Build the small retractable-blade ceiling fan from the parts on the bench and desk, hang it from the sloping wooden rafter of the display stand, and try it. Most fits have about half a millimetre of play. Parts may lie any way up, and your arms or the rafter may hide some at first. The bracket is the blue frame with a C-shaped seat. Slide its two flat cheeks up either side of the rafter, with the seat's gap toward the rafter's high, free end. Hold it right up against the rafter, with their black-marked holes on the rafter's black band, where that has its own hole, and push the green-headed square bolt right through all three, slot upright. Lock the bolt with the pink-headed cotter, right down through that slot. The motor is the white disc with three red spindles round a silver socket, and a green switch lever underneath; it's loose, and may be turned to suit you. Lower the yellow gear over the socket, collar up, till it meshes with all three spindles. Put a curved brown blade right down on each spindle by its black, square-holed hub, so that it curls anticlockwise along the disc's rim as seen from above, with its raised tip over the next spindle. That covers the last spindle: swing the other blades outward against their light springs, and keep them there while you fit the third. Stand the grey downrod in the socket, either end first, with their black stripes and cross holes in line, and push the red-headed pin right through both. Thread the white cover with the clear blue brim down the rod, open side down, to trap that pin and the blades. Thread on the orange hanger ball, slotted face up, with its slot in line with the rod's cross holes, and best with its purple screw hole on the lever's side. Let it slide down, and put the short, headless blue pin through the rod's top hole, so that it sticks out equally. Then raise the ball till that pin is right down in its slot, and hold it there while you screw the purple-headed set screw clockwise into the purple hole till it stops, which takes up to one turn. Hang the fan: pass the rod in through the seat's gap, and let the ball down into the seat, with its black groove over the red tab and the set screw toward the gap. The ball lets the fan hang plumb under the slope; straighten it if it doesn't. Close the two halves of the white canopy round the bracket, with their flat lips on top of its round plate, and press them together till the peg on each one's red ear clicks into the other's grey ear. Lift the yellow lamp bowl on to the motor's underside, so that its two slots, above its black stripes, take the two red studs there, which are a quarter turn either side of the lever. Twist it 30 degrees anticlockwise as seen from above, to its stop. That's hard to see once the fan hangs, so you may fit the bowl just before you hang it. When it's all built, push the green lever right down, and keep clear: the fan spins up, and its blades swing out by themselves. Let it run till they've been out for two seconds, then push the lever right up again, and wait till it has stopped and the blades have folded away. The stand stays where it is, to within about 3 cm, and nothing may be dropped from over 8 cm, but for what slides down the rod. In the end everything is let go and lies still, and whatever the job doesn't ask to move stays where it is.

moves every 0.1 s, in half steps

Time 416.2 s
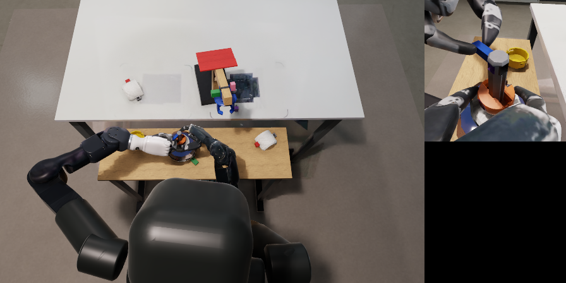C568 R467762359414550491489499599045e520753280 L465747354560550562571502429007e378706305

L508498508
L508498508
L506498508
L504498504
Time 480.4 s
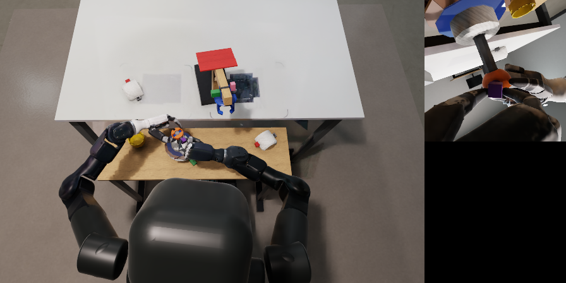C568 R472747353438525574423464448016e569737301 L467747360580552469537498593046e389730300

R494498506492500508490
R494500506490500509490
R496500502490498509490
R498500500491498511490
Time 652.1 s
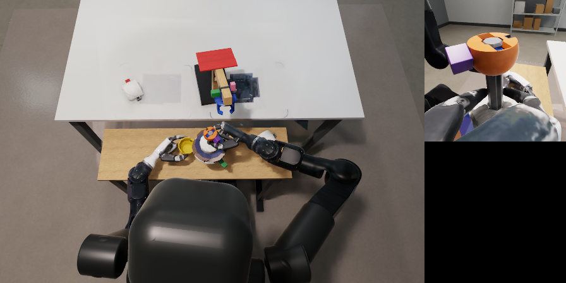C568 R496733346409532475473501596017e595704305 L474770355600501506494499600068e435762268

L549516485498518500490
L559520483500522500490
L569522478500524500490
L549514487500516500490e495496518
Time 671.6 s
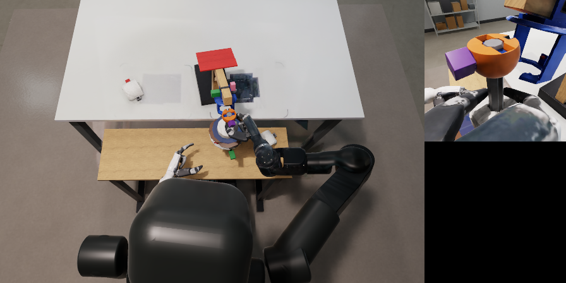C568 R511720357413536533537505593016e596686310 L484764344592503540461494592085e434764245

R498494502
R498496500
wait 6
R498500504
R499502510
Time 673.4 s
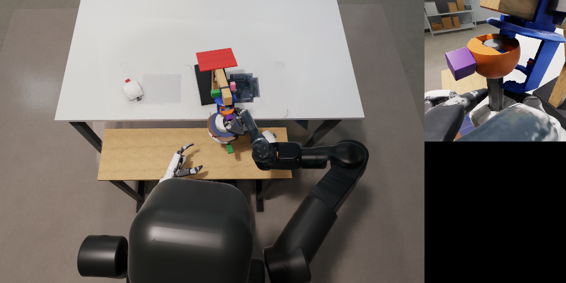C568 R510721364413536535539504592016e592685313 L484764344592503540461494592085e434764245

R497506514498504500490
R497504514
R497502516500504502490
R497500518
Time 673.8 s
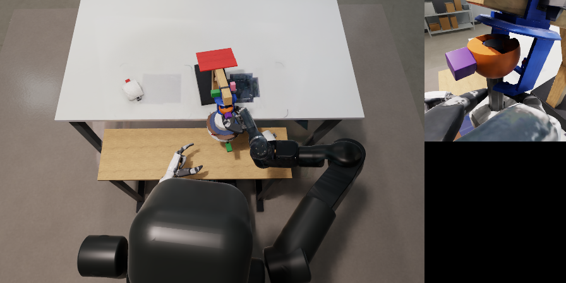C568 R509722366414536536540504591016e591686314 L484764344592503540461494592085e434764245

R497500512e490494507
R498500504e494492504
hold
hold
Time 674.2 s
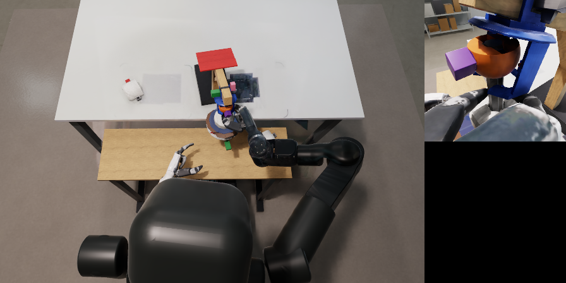C568 R509722367414535537541504591016e590685314 L484764344592503540461494592085e434764245

hold
hold
R500506508500504500490
R501512514498506500490
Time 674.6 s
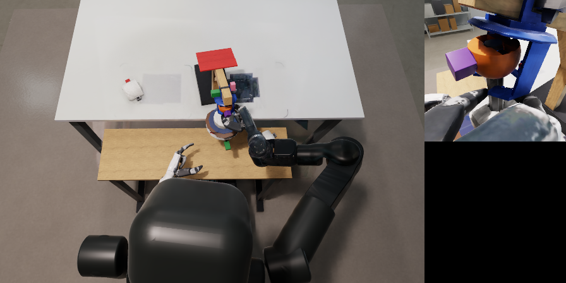C568 R509722368414535537541504591016e589685315 L484764344592503540461494592085e434764245

R501514520498506500490
R499512518
R499508510
R498510504
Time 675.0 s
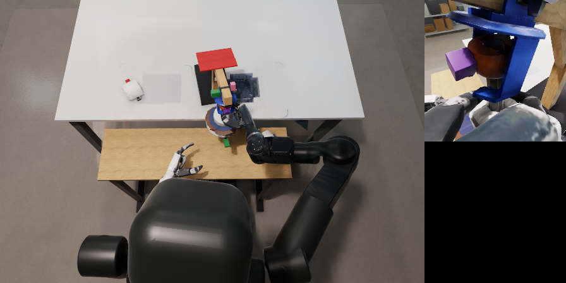C568 R508724371415535539543504590016e588686316 L484764344592503540461494592085e434764245

R500514502
R502516500500502498490
R504516500
R504516498
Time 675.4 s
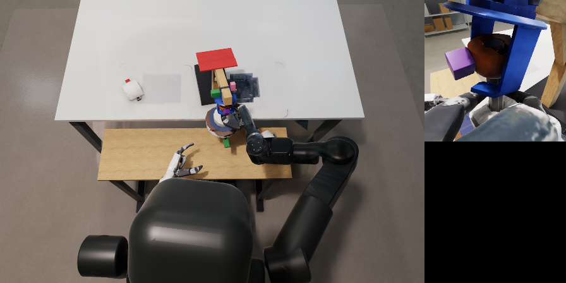C568 R508725371415536539543504590016e587687316 L484764344592503540461494592085e434764245

R504516498
R504510500
R504508500
R504506500
R504506500
R504506500
R504506500
R504506500
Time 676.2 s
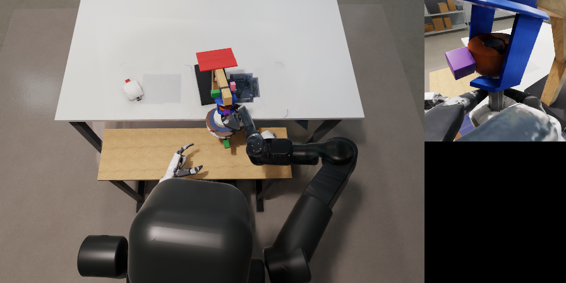C568 R509726371415536540544504590016e587688316 L484764344592503540461494592085e434764245

R502504500
R502504500
R502504500
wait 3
R502502500500500500530
R500502500500500500530
R500504498498500500520
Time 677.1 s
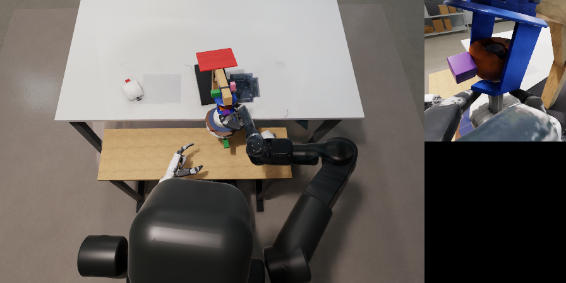C568 R508725371415534540544503590034e588689316 L484764344592503540461494592086e434764245

R502510498498500498506
R502508498
R502506498
R502504498
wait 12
R518492493
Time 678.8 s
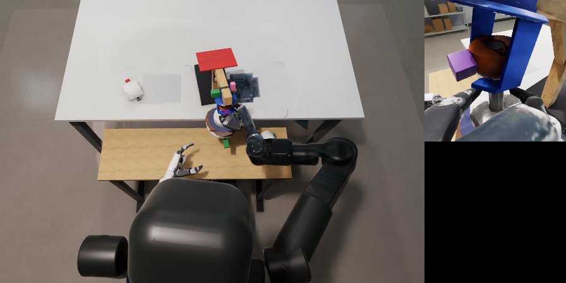C568 R508726371415535540544504590035e588688315 L484764344592503540461494592086e434764245

R537486484
R551480479502498500500
R557478479
R560478469512488503500
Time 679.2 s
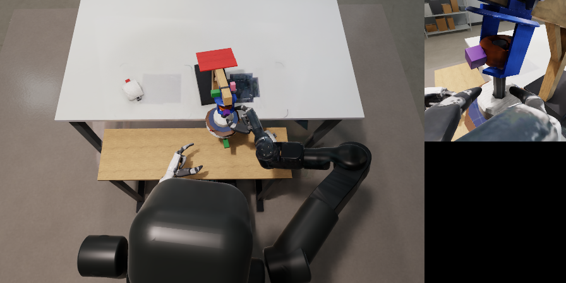C568 R515722366413533537540501592035e596686310 L484764344592503540461494592086e434764245

R558478459522476505500
R560488455522476503500
R552488453522478503500e560512427
R531480450522478503500e547514437
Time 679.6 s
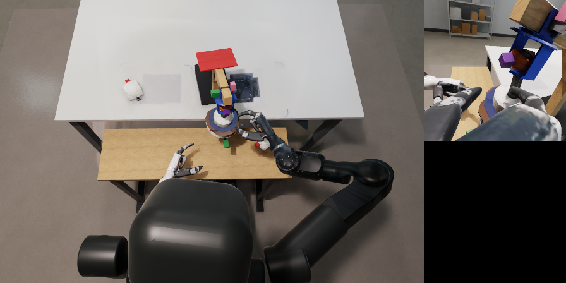C568 R521717356406525524520485597035e607686298 L484764344592503540461494592086e434764245

R521480449522478501500
R505476444524476499500
R493468442526476497500
R483468439526476495500
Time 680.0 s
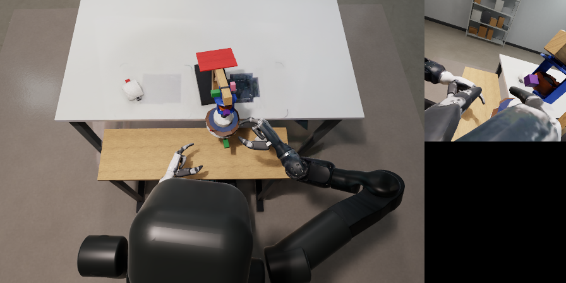C568 R521711345403523512503467594035e611686291 L484764344592503540461494592086e434764245

R477466439526478493500e515510475
R484478459516486495500e511516479
R484490459516488495500
R475492447521484489500
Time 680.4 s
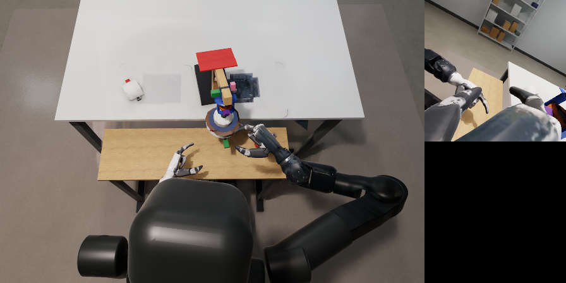C568 R516707335404526504491452587035e613687289 L484764344592503540461494592086e434764245

R478488459516486493500
R476488463518488491500
R467490454527486485500
R461496448531484480496
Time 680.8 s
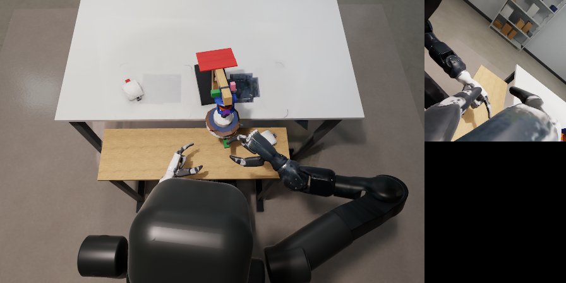C568 R512705326406535500478441578035e613687289 L484764344592503540461494592086e434764245

R464504454529486478500
R466516466527488477500
R468526470527490475500e487514519
R477538483527492473500e487518519
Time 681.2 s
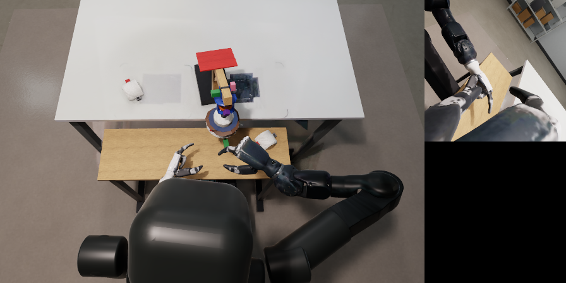C568 R506710320414551503462432562035e611688292 L484764344592503540461494592086e434764245

R481546491525494473500
R492558506520500471500
R499564514518502469500
R507566522518504469500
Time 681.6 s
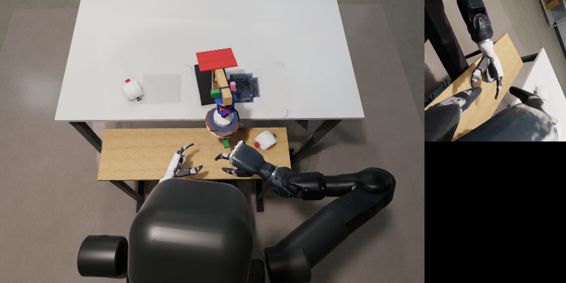C568 R506721321426567513447432551035e609691295 L484764344592503540461494592086e434764245

R514566529516506469500
R509544524511504479500e498522498
R513540527509504481500e500526494
R524554531509508478500
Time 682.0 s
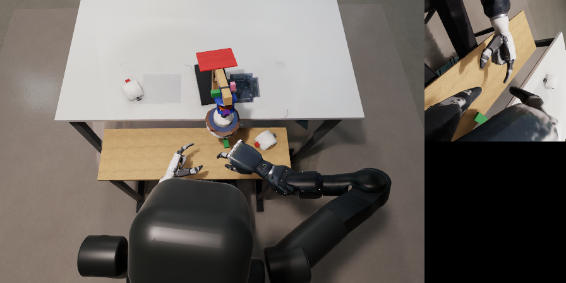C568 R509731326439576522438437546035e608694295 L484764344592503540461494592086e434764245

R526558529507510478500
R528552531507512480500e505548474
R534558532505512478500
R536560530503512478500
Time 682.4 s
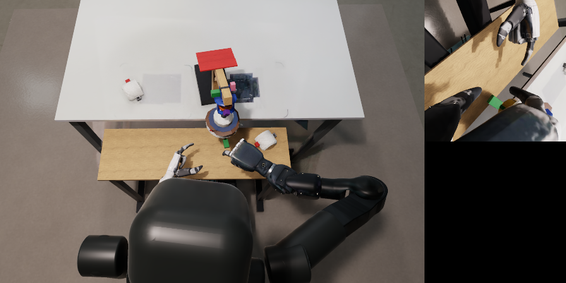C568 R515741333453583530431444547035e608701292 L484764344592503540461494592086e434764245

R538554534503514478500e501542478
R540552536505516476500e499546476
R537556526501514478500
R537556524499514480500
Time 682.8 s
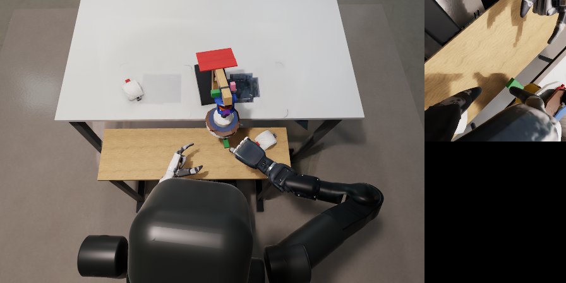C568 R522750339470588537428454551035e608707288 L484764344592503540461494592086e434764245

R542550532503516476500
R538544528503514480500
R535546524501516480500
R542550530501520474500e485548485
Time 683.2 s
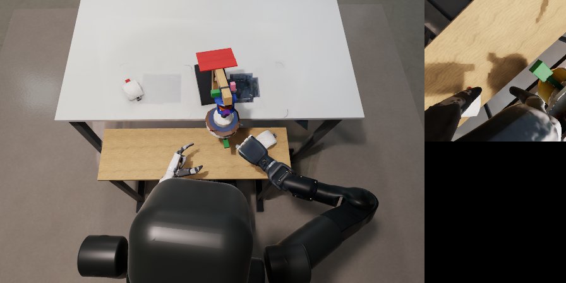C568 R531758346490590543426464557035e607713286 L484764344592503540461494592086e434764245

R529542522499516482500
R527546519497516482500
R537550526499520474500
R523536517499514484500
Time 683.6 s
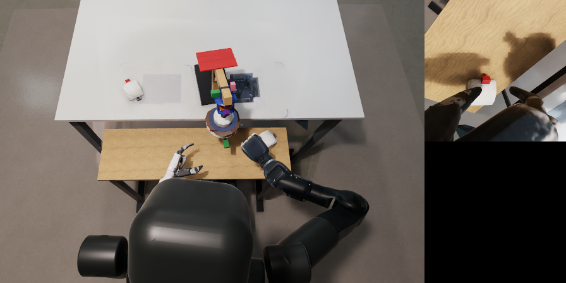C568 R538766351509590544429475565035e603720285 L484764344592503540461494592086e434764245

R515534515497516484500
R525540525499522474500e460552502
R518544531499524472500e447558513
R503548528497524474500
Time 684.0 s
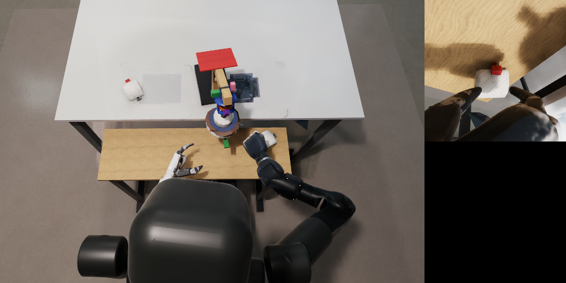C568 R545773356532585541436487576035e597728287 L484764344592503540461494592086e434764245

R493544528495524476500
R488538529497520480500
R481520527499514486500e436546509
R487520517500508492500e454544492
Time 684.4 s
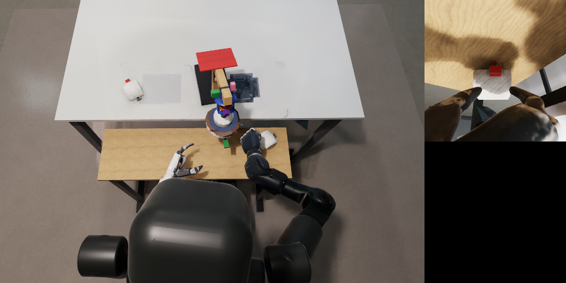C568 R545778362549580536445496583035e586735290 L484764344592503540461494592086e434764245

R492526504498506498500
R502532498494504498500
R504520504
R506514506500502496500e477530477
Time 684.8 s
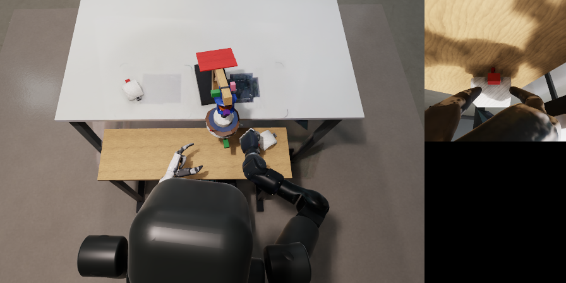C568 R546782363551579534447498585035e583739289 L484764344592503540461494592086e434764245

R504514506e472538471
R498524496496504500500
R498524494
R500510500
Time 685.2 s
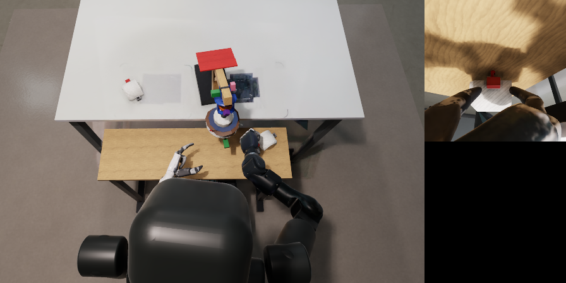C568 R546785363552579532448499585035e579743286 L484764344592503540461494592086e434764245

Re489514489
Re489512489
R498504496
R498504496
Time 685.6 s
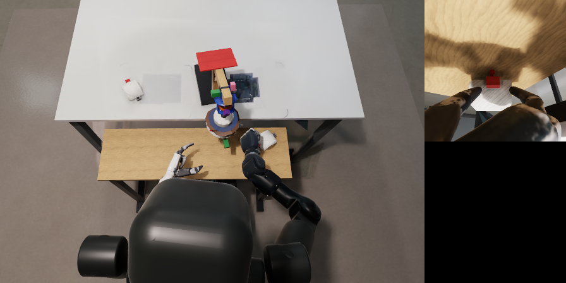C568 R546785363552579532448499586035e578744285 L484764344592503540461494592086e434764245

hold
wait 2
R506508504
R510516505
R510512503
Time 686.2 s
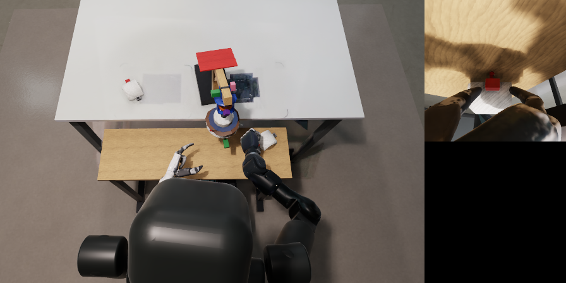C568 R547786364553579533448500585035e578745284 L484764344592503540461494592086e434764245

R508510502e487516485
R508510504e483518483
R506518498
R504518498
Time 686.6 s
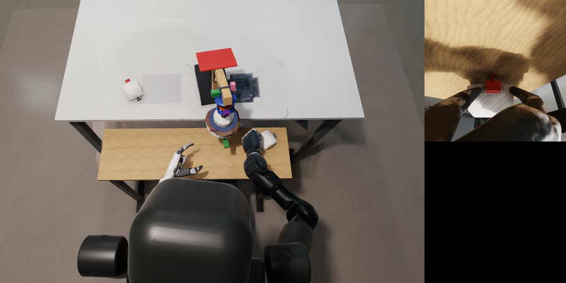C568 R549788365552579532448499585035e576747282 L484764344592503540461494592086e434764245

R508514504
R508512506
R506508504e490508493
Re490508493
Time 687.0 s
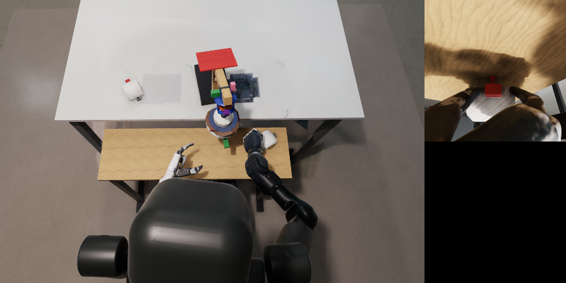C568 R550790366553579532448499586035e576747281 L484764344592503540461494592086e434764245

R498502498
R498502498
hold
hold
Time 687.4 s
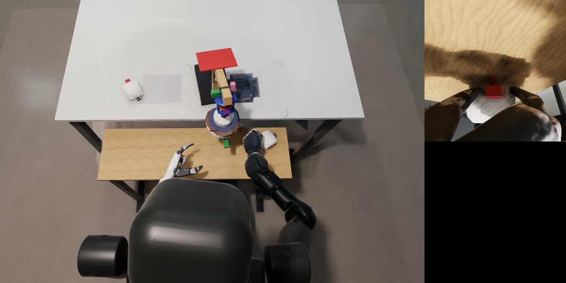C568 R550790365552579532448500586035e575748281 L484764344592503540461494592086e434764245

R500500500500500500465
R500500500500500500465
R500500500500500500486
R500500500500500500486
R500500500500500500486
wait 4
R500478500
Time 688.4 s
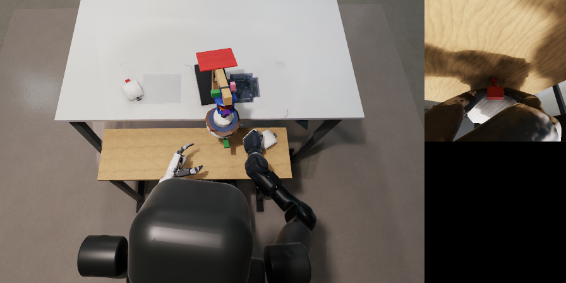C568 R550790365552579532448500585018e576748281 L484764344592503540461494592086e434764245

R500458500
R500422504502496508490
R506394508507494518490
R517376511513492523490
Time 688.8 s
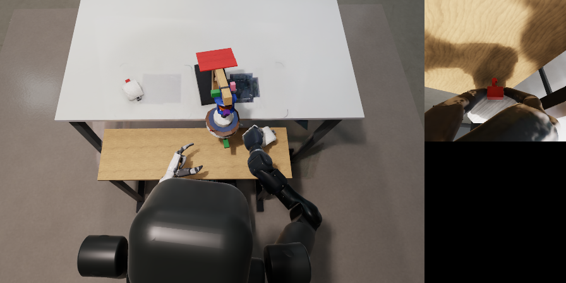C568 R547776364542584534445493583018e580745281 L484764344592503540461494592086e434764245

R522378509515488525490
R522390507515488527490
R524398507515488527490
R520410505513488527490
